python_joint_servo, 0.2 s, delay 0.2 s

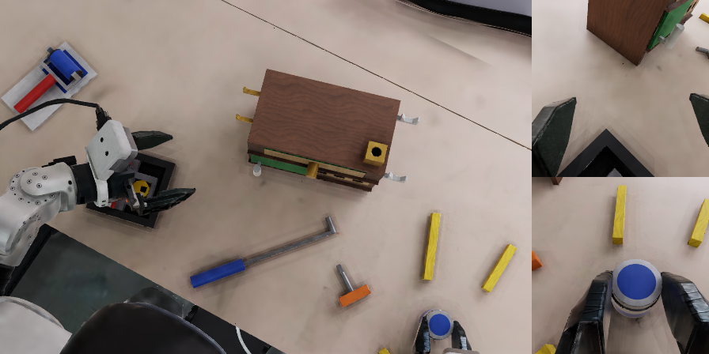R joints 20 -28 -23 -24 20 24 38, 223 -236 32, 81 34 -49, 39 -92 0, 36. L joints 13 35 16 -28 -35 34 -38, 233 160 53, 68 -62 -39, -55 -79 27, 82. Camera 146 -27 832, 17 10 -98, 50 -87 0
right.servo_j([0.344, -0.486, -0.402, -0.427, 0.352, 0.413, 0.663])
right.gripper.move(0.036)
left.servo_j([0.222, 0.612, 0.287, -0.491, -0.617, 0.601, -0.666])
left.gripper.move(0.082)

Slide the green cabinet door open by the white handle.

right.servo_j([0.351, -0.489, -0.408, -0.448, 0.359, 0.435, 0.661])
right.gripper.move(0.048)
